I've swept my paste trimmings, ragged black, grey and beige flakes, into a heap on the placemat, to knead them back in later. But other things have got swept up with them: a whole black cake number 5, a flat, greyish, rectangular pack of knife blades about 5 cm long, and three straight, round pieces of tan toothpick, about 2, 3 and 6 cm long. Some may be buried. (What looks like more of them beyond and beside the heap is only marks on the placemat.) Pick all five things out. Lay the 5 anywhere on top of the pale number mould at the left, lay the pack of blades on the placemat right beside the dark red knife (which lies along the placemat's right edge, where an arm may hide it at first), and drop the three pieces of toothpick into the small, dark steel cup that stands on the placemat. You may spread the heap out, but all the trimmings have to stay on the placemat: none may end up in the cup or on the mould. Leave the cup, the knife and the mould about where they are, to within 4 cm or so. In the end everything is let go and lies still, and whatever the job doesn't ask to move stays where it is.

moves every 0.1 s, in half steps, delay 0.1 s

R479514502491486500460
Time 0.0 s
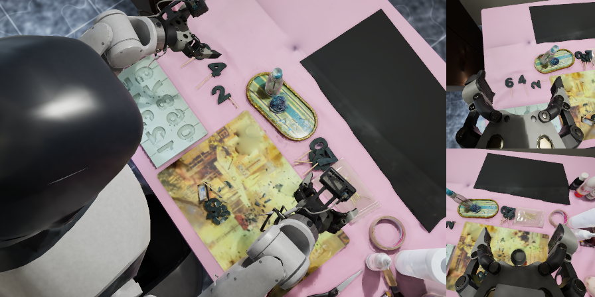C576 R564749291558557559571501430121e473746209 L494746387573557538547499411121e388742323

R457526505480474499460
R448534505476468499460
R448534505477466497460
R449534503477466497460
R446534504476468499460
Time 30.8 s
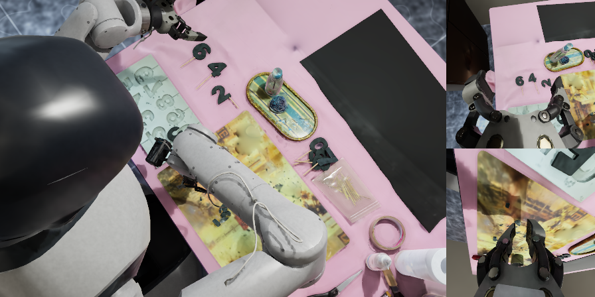C576 R487791309500600500544500590021e532689258 L485746399573557538547499411121e385741327

R510508485498490499500
R509508487500492500500
R509508487500492500500e506508485
R510508485498490499500
R504508488497494501500
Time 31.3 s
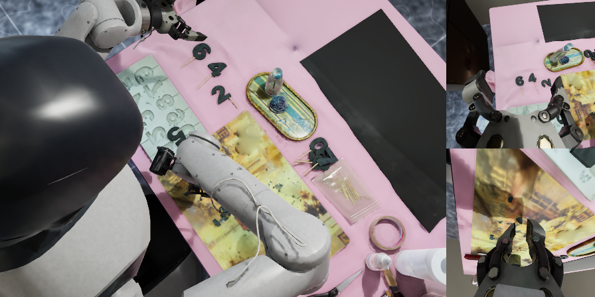C576 R489793306501600501537499593021e533689255 L485746399573557538547499411121e385741327

R501504494
R502502496
R502502496
R502502496
hold
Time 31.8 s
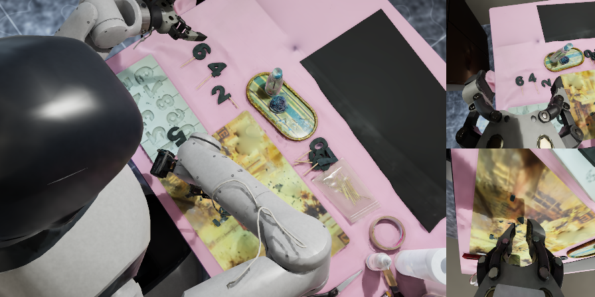C576 R489794305501600500536500593021e534690255 L485746399573557538547499411121e385741327

hold
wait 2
R501508498
R501516498
R500518496
R499518497
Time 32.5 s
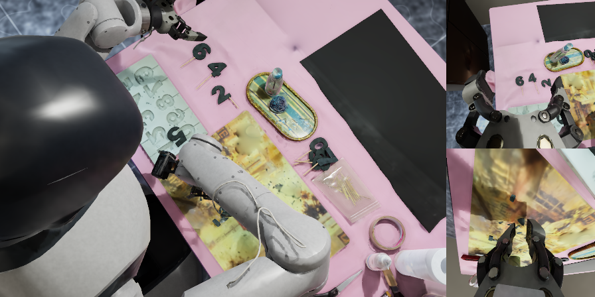C576 R490796305500600500535500593021e533691255 L485746399573557538547499411121e385741327

R498514499
R497510501
R497504501500500500488
R497502501500500500488
R499500502502500501492
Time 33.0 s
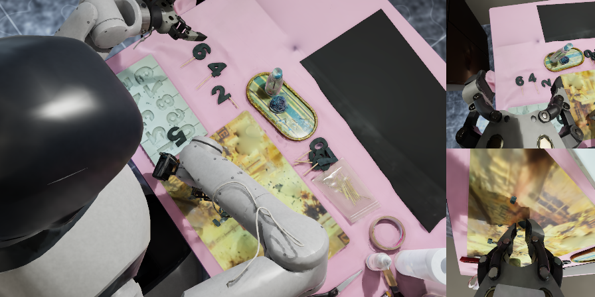C576 R490798304500600499535501594015e533692255 L485746399573557538547499411121e385741327

hold
hold
hold
R491494504500500500505
R483490507
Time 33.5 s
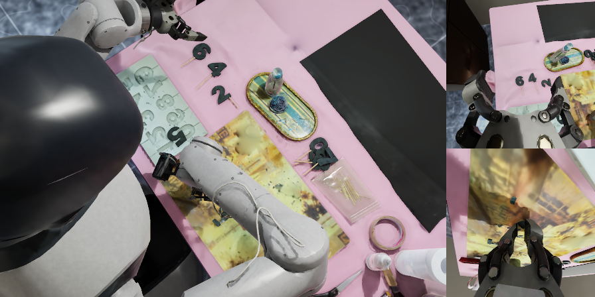C576 R489798304500600500535500594013e533692255 L485746399573557538547499411121e385741327

R474494511
R469500516
R479502510501500498514
R491500504501502498507
hold
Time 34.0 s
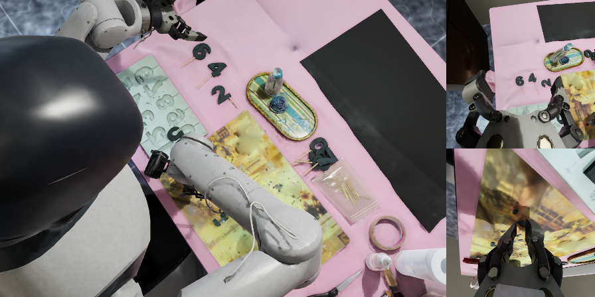C576 R485798306501600499535500594019e531694258 L485746399573557538547499411121e385741327

hold
R498498504
R498498504
hold
R502490501
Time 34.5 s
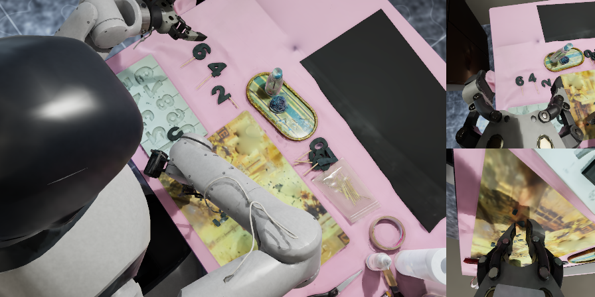C576 R484798306501600500536500593020e531693258 L485746399573557538547499411121e385741327

R505480498
R517482497502500501490
R527490496500500500490
R526494493500500500494
R520496492e510502480
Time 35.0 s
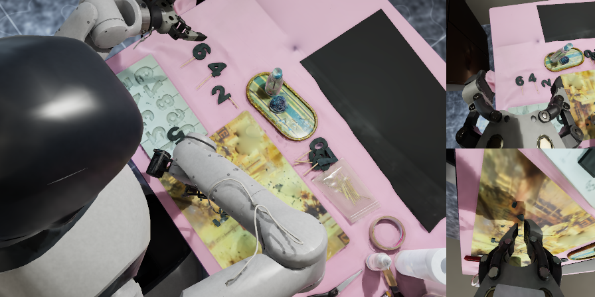C576 R487795306500600500536500593011e533692256 L485746399573557538547499411121e385741327

R518496491e509502482
R515498492
R514496494
R516496495
R511498497
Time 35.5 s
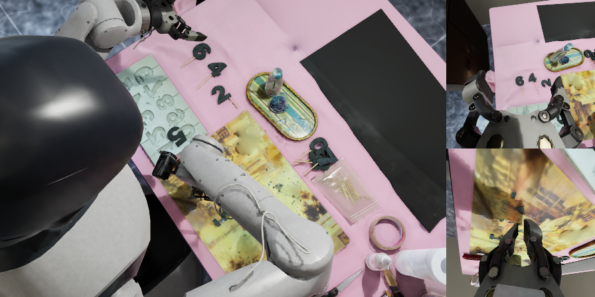C576 R491794304500600500536500593010e534691252 L485746399573557538547499411121e385741327

R505500498
hold
hold
hold
hold
hold
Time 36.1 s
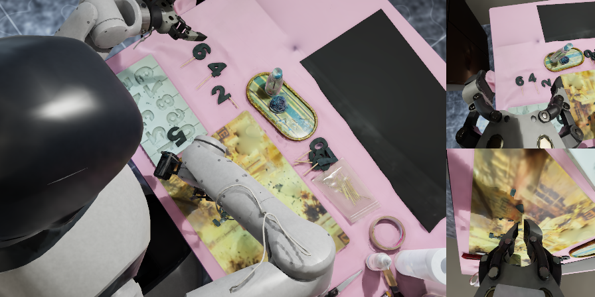C576 R491794304500600500536500593010e535691252 L485746399573557538547499411121e385741327

hold
hold
R503508499
R501516498
R499520497
R496520498
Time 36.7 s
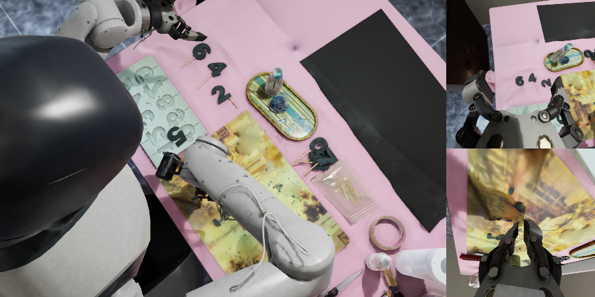C576 R492796304501600500536499593010e535691252 L485746399573557538547499411121e385741327

R496516500
R494512499
R494506499500500500490
R494502499500500500490
R496502498
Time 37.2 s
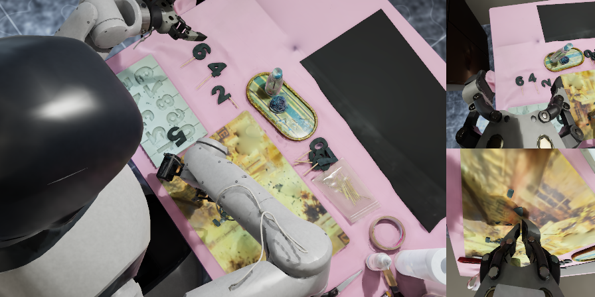C576 R492798304501600500536500593002e534693252 L485746399573557538547499411121e385741327

hold
hold
hold
R497480501
R497460501
R502448505
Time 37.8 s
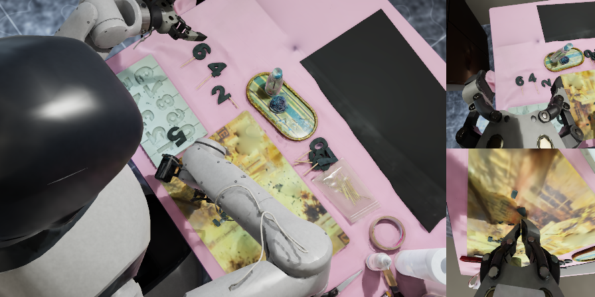C576 R491797303500600499536500593001e534692252 L485746399573557538547499411121e385741327

R506448505
R504468505
R506486505e505502491
R504496502e502506492
hold
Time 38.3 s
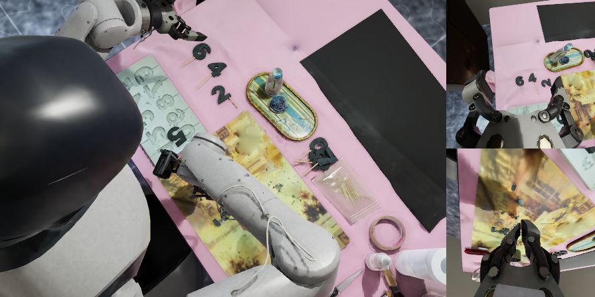C576 R492789304501600500536499593001e536688250 L485746399573557538547499411121e385741327

hold
hold
R526494484499494502500
R551490470499488502500
R567490465499488497500
R566492464499488497500
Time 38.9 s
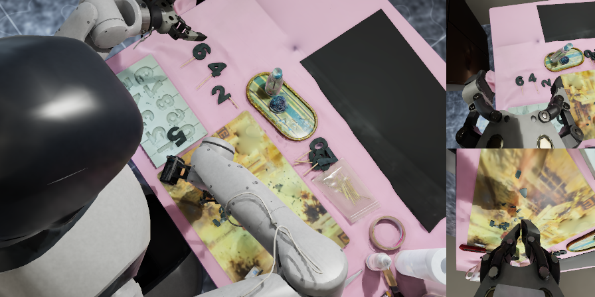C576 R497788300500600500530500595001e538686245 L485746399573557538547499411121e385741327

R565490461500488500500
R564490463500488500500e517488437
R564490463501488498500e512488437
R561492464500488500500
R562492462500488500500
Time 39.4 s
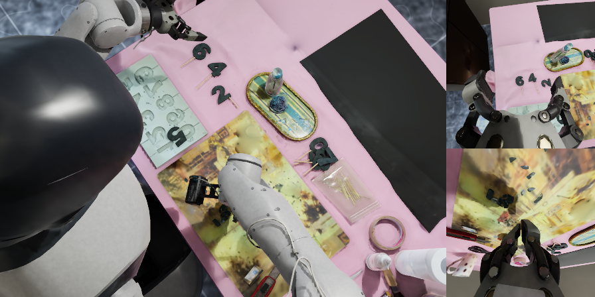C576 R513786291500600500517500599001e542681231 L485746399573557538547499411121e385741327

R564492463500490500500
R566494460500488500500e502468456
R562496462500488500500e501464467
R567496460499488497499
R567498460499488497500
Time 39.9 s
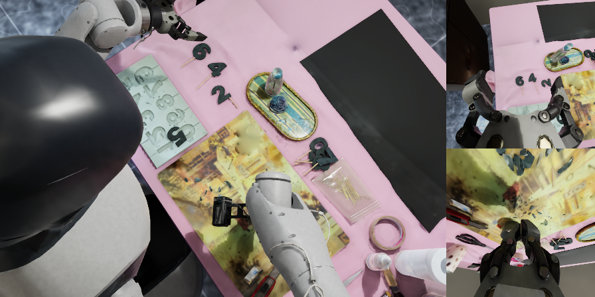C576 R527784282500600501503499600001e543676220 L485746399573557538547499411121e385741327

R563500460498490499499
R552514468500494500499e499472497
R541524476500496500499e500472518
R529518488
R513506497499498497516
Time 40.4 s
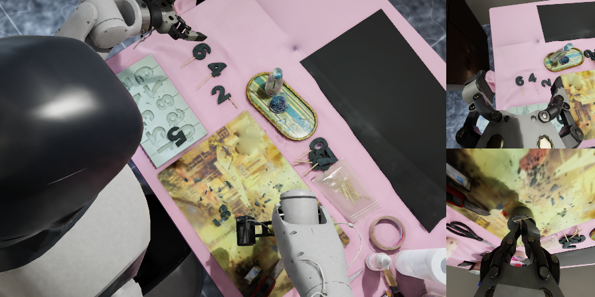C576 R540787274500600500495500600001e543671216 L485746399573557538547499411121e385741327

R503502504501500498516e500492509
R502500505503500499511
R502498505
R500498504
hold
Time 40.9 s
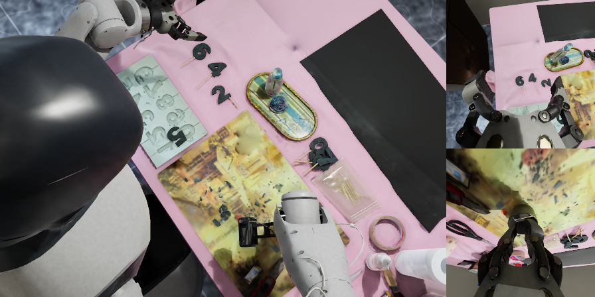C576 R541788274500600500495500600016e543670217 L485746399573557538547499411121e385741327

hold
R492470507
R480440512
R488454510e496464503
R500484504e497478510
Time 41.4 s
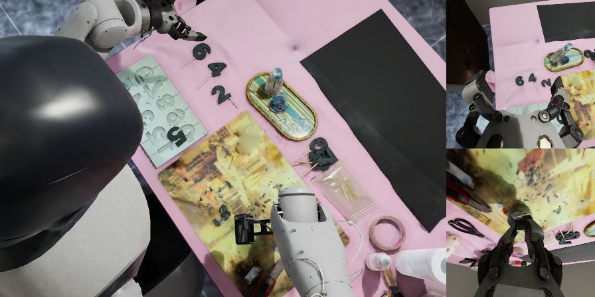C576 R538781275500600500495500600016e543667216 L485746399573557538547499411121e385741327

hold
hold
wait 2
R477508519500494500494
R454516537500488500494
R449518539499486502500e498496571
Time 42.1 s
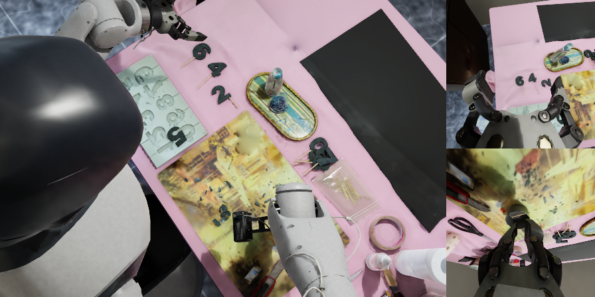C576 R536781278501600500493500600012e542665220 L485746399573557538547499411121e385741327

R449520539499486502500e494492578
R452520541499484497500
R456518538499484497500
R449520539499486502500
R450522540500486500500e484506571
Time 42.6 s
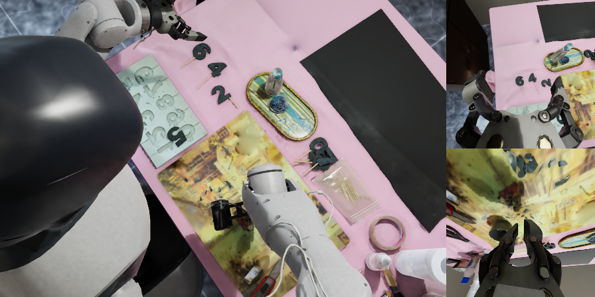C576 R524786288500600500481500598010e541666236 L485746399573557538547499411121e385741327

R454520537500486500500e480502570
R474512520498490499500
R480514517498494499500
R478516516500494500500
R477516518500492500500
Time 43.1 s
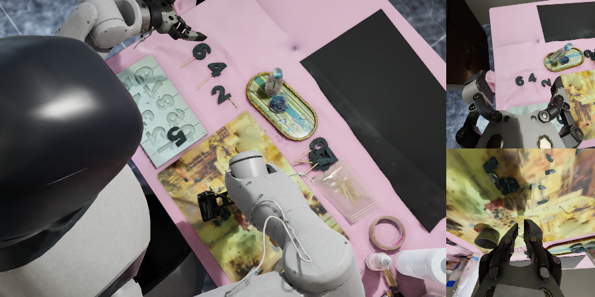C576 R515790295500600500473500596010e538667247 L485746399573557538547499411121e385741327

R481514515e484500535
R485510512500496500500e485494533
R492508507
R494508508500496500500
R489508508
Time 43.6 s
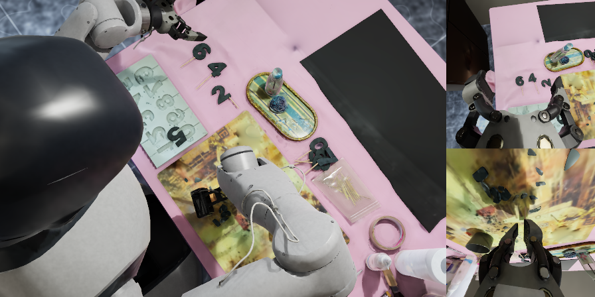C576 R512792298500600500469500595010e535668254 L485746399573557538547499411121e385741327

R486508509500496500500
R490506506e490498520
R495504504e493496514
hold
hold
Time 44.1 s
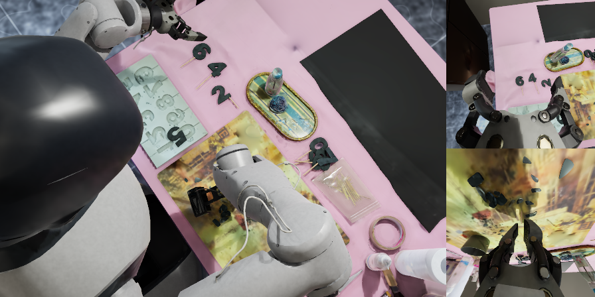C576 R510794299500600500467500594010e534669257 L485746399573557538547499411121e385741327

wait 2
R500508500
R500516500
R498522499
R498522499
R496518498
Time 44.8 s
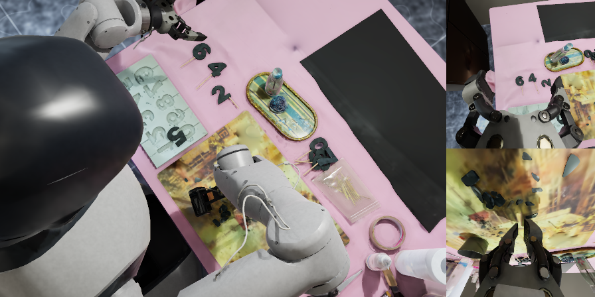C576 R510797300501600500467500594010e534670257 L485746399573557538547499411121e385741327

R496512498
R498506499500500500490
R500504500500500500490
hold
hold
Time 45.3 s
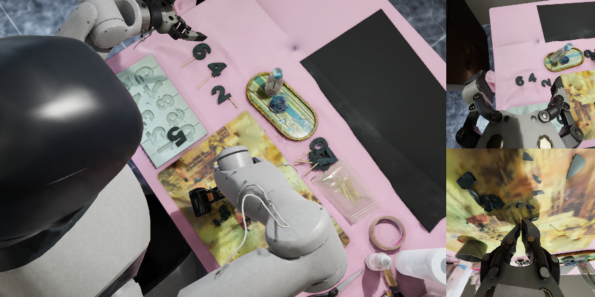C576 R510798299500600500467500594001e533672258 L485746399573557538547499411121e385741327

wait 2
R498482499
R498462499
R502448501
R506446501
R504468500
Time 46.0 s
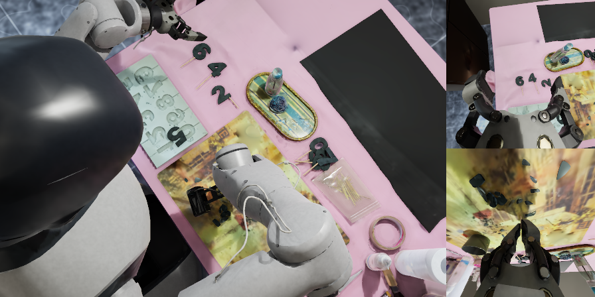C576 R509792299500600500467500594001e534667257 L485746399573557538547499411121e385741327

R504488500
R502498496
hold
hold
hold
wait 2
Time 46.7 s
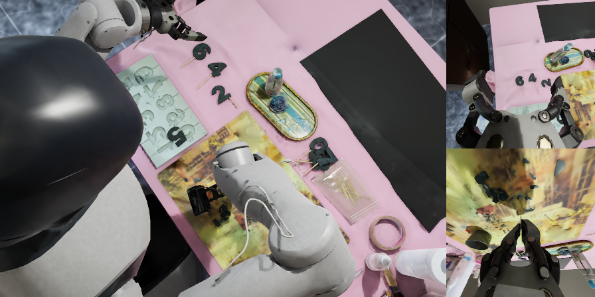C576 R510789299500600500467500594001e534664255 L485746399573557538547499411121e385741327

hold
R524492483500504500500
R547486466500510500500
R561484455500514500500
R541490469500510500500
R541492472501510498500
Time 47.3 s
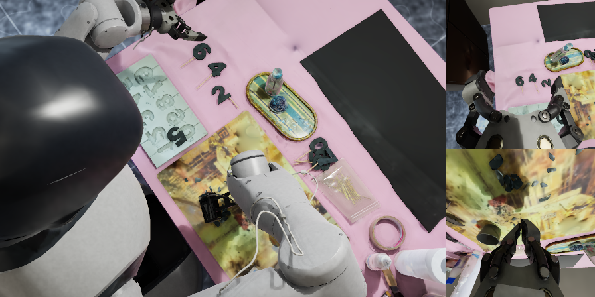C576 R518786293500600499472501596001e537661248 L485746399573557538547499411121e385741327

R548492464502512501500
R560490457502514501500
R541492472502510501500
R541496474502510501500
R550500465502512501500
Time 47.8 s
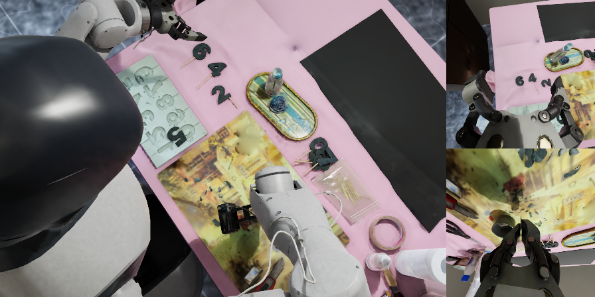C576 R529784284500600499481501598001e539658238 L485746399573557538547499411121e385741327

R562500458501516498500
R541498472503510499500
R537514476503508499500
R539530473502508501500
R524526479500506500516
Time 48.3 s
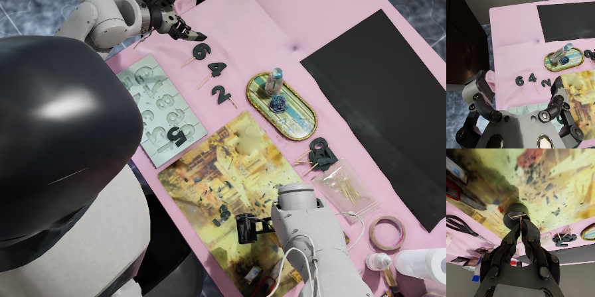C576 R541785276501600500490500599001e541657231 L485746399573557538547499411121e385741327

R506512492500502500516
R499504502502500501511
hold
hold
hold
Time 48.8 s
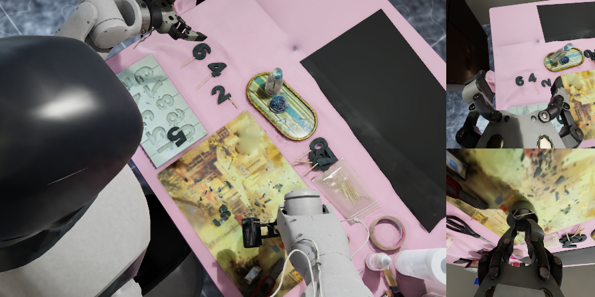C576 R543788274501600499492501600016e541659230 L485746399573557538547499411121e385741327

hold
R504472500
R509444500
R534436504
R554444505
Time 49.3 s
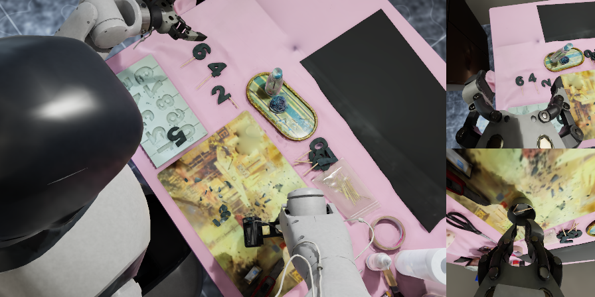C576 R544781275500600500491500600016e540655228 L485746399573557538547499411121e385741327

R568450503
R572454503
R546472501
R519488498
R500498496
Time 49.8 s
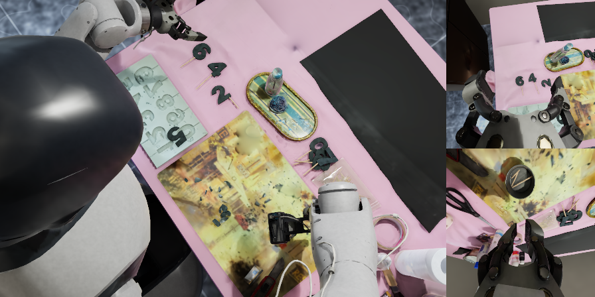C576 R557772276500600501492499600016e539649226 L485746399573557538547499411121e385741327

R500498496
hold
hold
hold
hold
hold
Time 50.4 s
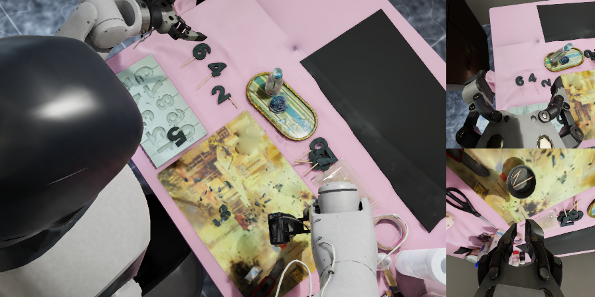C576 R557772276501600500492500600016e538649226 L485746399573557538547499411121e385741327

hold
hold
hold
hold
hold
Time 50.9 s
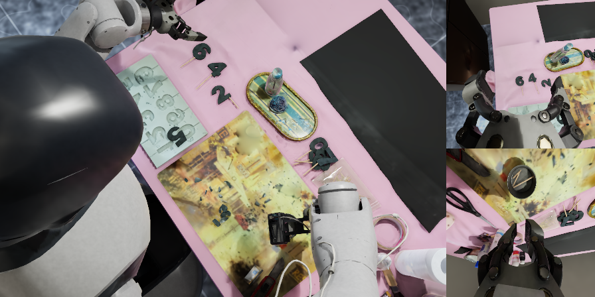C576 R557772275501600500492500600016e538649226 L485746399573557538547499411121e385741327

hold
hold
hold
hold
hold
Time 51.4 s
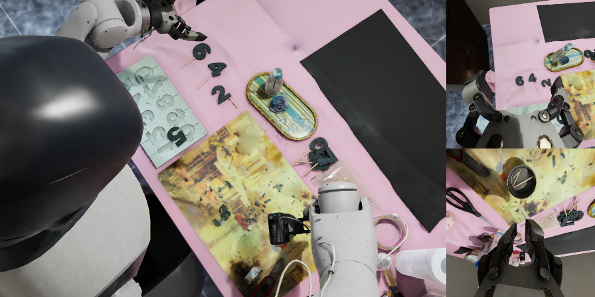C576 R557772275501600500492500600016e538649226 L485746399573557538547499411121e385741327

done
